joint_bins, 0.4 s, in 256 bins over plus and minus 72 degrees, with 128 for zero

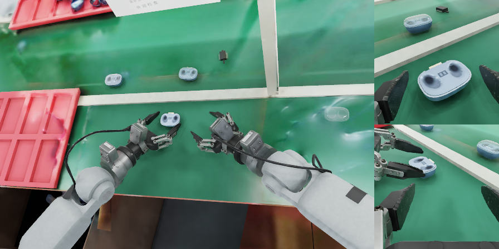R joints -24 39 -39 106 54 -6 -1, 510 27 49, 57 75 -35, 80 -61 0, 79. L joints 63 -45 -5 -110 -39 16 -1, 537 139 22, 81 -45 -37, -48 -88 0, 80. Camera 145 -196 846, 39 29 -87, 12 -96 -27

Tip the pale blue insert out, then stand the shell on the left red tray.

128 128 128 128 128 128 128 201 127 127 129 130 129 127 128 110
